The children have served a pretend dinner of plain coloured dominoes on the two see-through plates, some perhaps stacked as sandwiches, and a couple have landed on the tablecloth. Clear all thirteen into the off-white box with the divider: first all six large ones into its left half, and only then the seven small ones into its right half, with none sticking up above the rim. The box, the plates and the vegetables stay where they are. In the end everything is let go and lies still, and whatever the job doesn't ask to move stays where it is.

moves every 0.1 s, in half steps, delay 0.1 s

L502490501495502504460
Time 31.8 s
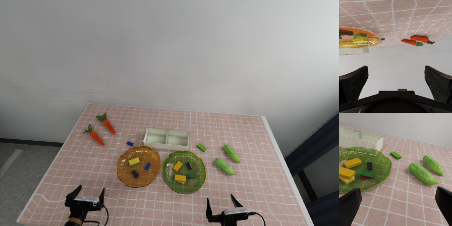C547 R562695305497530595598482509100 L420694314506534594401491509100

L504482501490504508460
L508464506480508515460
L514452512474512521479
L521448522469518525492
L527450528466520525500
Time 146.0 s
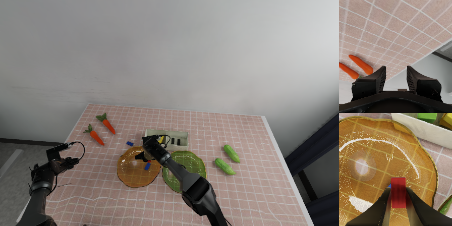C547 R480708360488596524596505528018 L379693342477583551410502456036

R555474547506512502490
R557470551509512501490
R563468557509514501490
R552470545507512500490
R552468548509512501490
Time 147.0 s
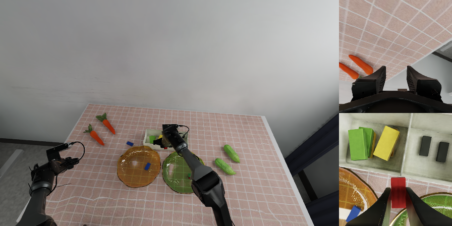C547 R502704378492595531599505511018 L379693342477583551410502456036

R563476560511514502490
R549478546508510503490
R550482547506510502490
R554484552506510502490
R564486556506512502490
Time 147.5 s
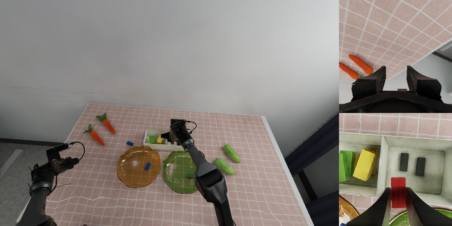C547 R512703388493593536600506504018 L379693342477583551410502456036

R564506548503514499490
R557522541502512501490
R534542525496510499490
R518548517496508499490
R505544511496508499490
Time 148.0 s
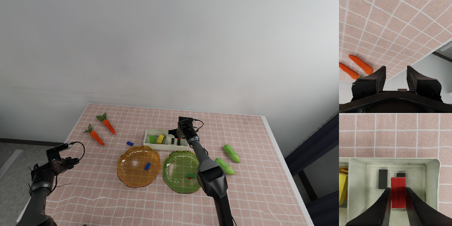C547 R522710395497594535600505497018 L379693342477583551410502456036

R502530508497506501490
R503522507497506501490
R503516507498504499490
R502508508
R503504507500502500490
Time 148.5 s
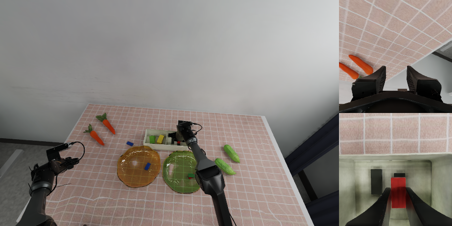C547 R522719395498595531600504494018 L379693342477583551410502456036

R503502507
R503502507500502500490
R503504507
R503502507
R503496507500502500505
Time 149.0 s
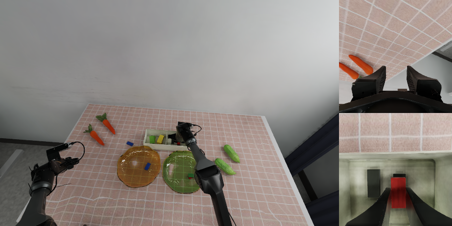C547 R522722395498596529600503494018 L379693342477583551410502456036

R503492507
R502490504
R504490501
R504490501
R504490501
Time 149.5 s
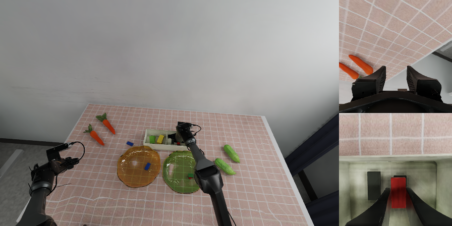C547 R522722396498596530600503494018 L379693342477583551410502456036

R504492501
R504494501500502500514
R503496502500502500508
R502496501
hold
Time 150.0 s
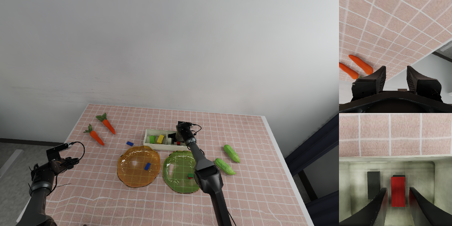C547 R522721396499596529600503494027 L379693342477583551410502456036

hold
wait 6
R500488500504500501500
R500474500508500503500
R500446500512496503500
R499418504518492502500
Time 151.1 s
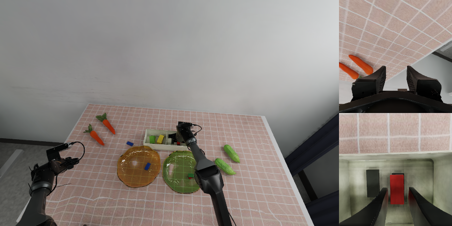C547 R522718395498595531600504493026 L379693342477583551410502456036

R501410496514478500500
R506416485508466496500
R512440465501458491500
R516462445495454489500
R515482435491452489500
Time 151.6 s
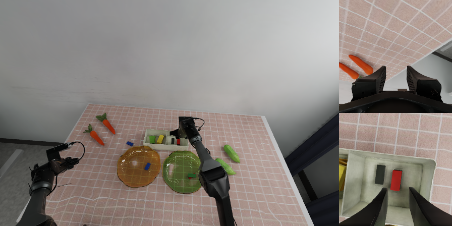C547 R524705390495594533599501514026 L379693342477583551410502456036

R514490437491452489500
R511496442493452493509
R511500445493452493509
R512502447496450495505
R512504447496450495500
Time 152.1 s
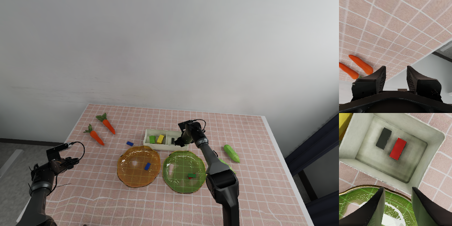C547 R529705376492597521587497549034 L379693342477583551410502456036

R512504447497450498500
R511504449498450499500
R509506448500450500500
R511506449500450500500
R511506449502450501500
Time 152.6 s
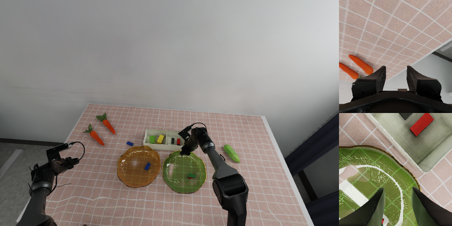C547 R532707366488598513568499574034 L379693342477583551410502456036

R512508447502450501500
R511510445503450502500
R511510445502450504500
R512512443504450505500
R512514443504452505500
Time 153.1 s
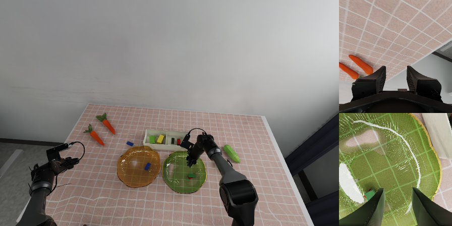C547 R536710353483598506538501592034 L379693342477583551410502456036

R507510461507468505500
R504510469507472505500
R505510472505476506500
R505512472504476505500
R504510473504480505500
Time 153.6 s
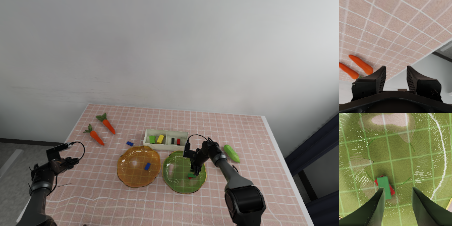C547 R538713345479598503517501598034 L379693342477583551410502456036

R501506481503486502500
R499506487503490502500
R500508490503492502500
R500512490503492502500
R500512490504494505500
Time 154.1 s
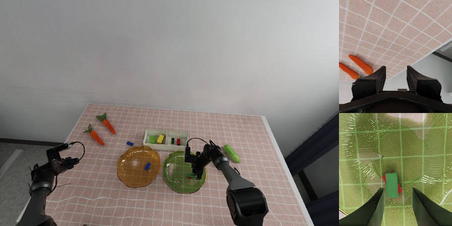C547 R539715342479598501508500600034 L379693342477583551410502456036

R500512490504494505500
R498508492502496504500
R498502496
hold
hold
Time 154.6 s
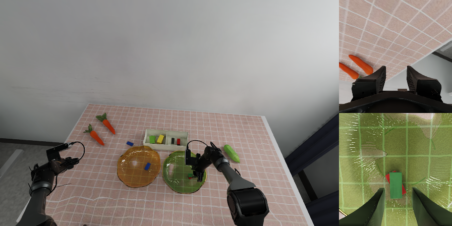C547 R539717341478597501506500600034 L379693342477583551410502456036

hold
hold
hold
hold
hold
hold
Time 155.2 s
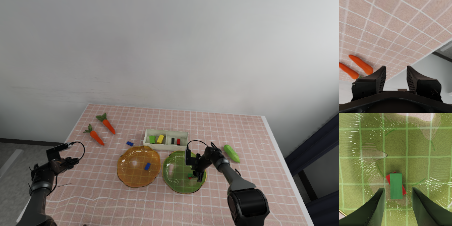C547 R539716341477597502506500600034 L379693342477583551410502456036

hold
R497512498
R494522498
R492528497
R491528496
R493522495
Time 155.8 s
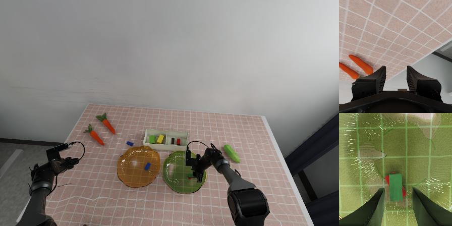C547 R539719341476597504508498600034 L379693342477583551410502456036

R493522495
R495522497
R495526497
R495528497
R495524497
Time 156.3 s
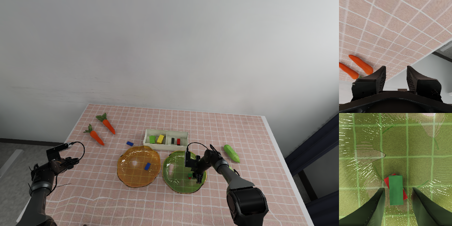C547 R539722341476597504508498600034 L379693342477583551410502456036

R495516497
R493510495
R495508497
R495510497
R495510497
R495510497
R495508497497498501478
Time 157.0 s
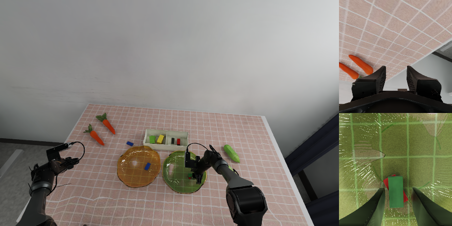C547 R539723341476597503507498600034 L379693342477583551410502456036

R495506497497498501478
R497504498497498501488
R497504498497498501494
R498502499497500501494
R498502499500500500494
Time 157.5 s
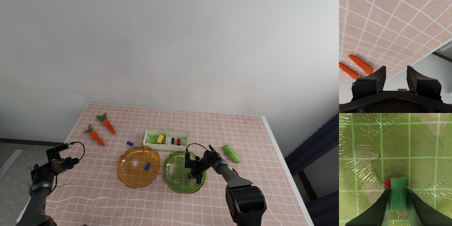C547 R538723341476597503507499600018 L379693342477583551410502456036

R500502500500500500504
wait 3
R498482499500500500490
R498462499500502500490
R494436513500514500490
R491410530503524499490
R485410553506532499490
R480422564507534500490
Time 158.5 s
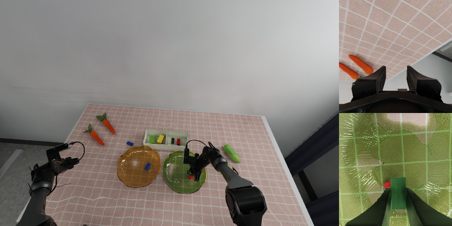C547 R536714345476597504516500599018 L379693342477583551410502456036

R480438564506534499490
R478456567504534501490
R477466572504538501490
R480472564504534501490
R481472567504536501490
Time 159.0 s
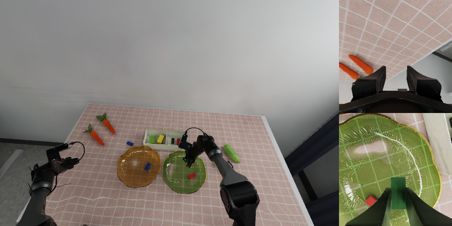C547 R529707359477597512539498592018 L379693342477583551410502456036

R479472573506538502490
R483474564506532502490
R482472565508534503490
R480470571510536507490
R484470562508532506490
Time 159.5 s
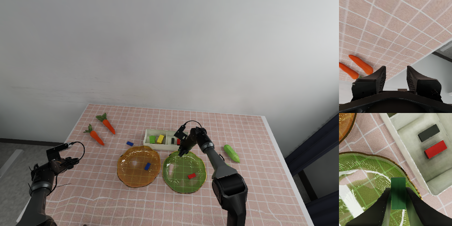C547 R523705372478596519559497581018 L379693342477583551410502456036

R482468565510534507490
R480468571512536508490
R484468562513530506490
R484472566513532509490
R482474572515532510490
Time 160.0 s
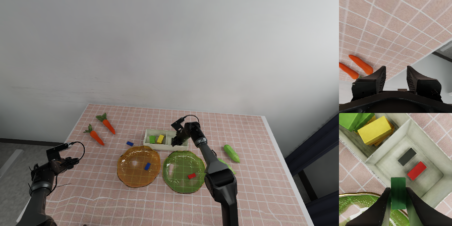C547 R517704385478593528575497566018 L379693342477583551410502456036

R484476566513530509490
R488490557510528510490
R488504553510526510490
R496524538505524506490
R502532528503522502490
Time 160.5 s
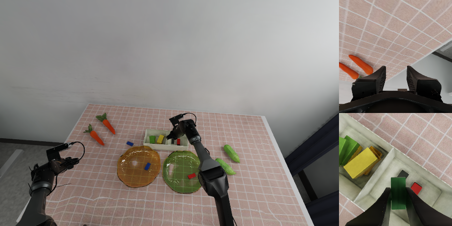C547 R513709395479591535586500551018 L379693342477583551410502456036

R505530521503518502490
R506516519504514501490
R509510516504508501490
R508506513503504499490
R508502513501504498490
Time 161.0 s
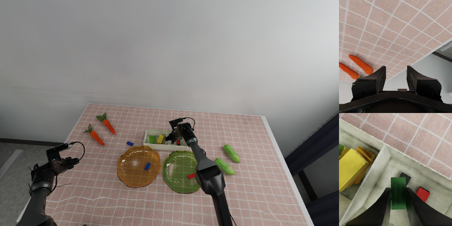C547 R512718396481593533589502545018 L379693342477583551410502456036

R508498513
R508494510502504497490
R509490508
R509490508502502497490
R509488508
